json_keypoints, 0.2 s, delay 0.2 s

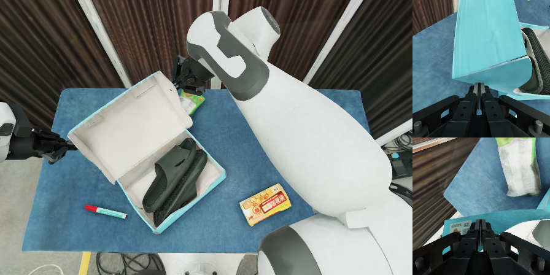R 663 125 222, -8 69 -72, -61 -60 -51, 1. L 455 379 221, 30 -51 -81, -67 -71 20, 1. Camera 256 -8 868, 36 4 -93, 9 -100 -1
{"right": {"points": [672.9, 42.2, 307.4, 669.4, 131.8, 227.0, 656.4, 119.1, 216.2]}, "left": {"points": [418.7, 440.2, 318.1, 447.5, 371.3, 223.6, 461.8, 386.5, 219.3]}}

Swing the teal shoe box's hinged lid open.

{"right": {"points": [703.2, 74.1, 225.7, 700.9, 170.0, 152.9, 689.6, 158.6, 140.9]}, "left": {"points": [438.8, 454.6, 241.3, 475.1, 393.1, 144.3, 489.0, 407.3, 142.6]}}
